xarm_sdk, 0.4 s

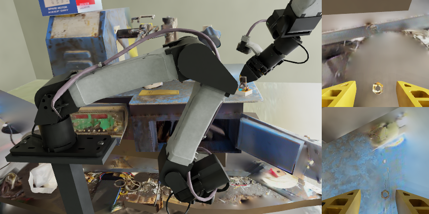R 433 -108 275, 32 63 -71, 88 -48 -3, 37. L 190 42 21, 77 -12 -62, -17 -98 -2, 42. Camera -409 4 545, 90 19 -40, 17 -98 -9
right.set_servo_cartesian([433.2, -108.0, 274.9, -177.9, -44.7, 59.7])
right.set_gripper_position(331)
left.set_servo_cartesian([189.8, 41.8, 21.4, -178.4, -51.5, -11.2])
left.set_gripper_position(379)

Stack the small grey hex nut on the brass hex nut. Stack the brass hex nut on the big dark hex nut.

right.set_servo_cartesian([441.5, -107.9, 274.9, -178.8, -44.8, 59.7])
right.set_gripper_position(333)
left.set_servo_cartesian([192.0, 38.9, 14.2, -177.6, -50.8, -13.0])
left.set_gripper_position(375)
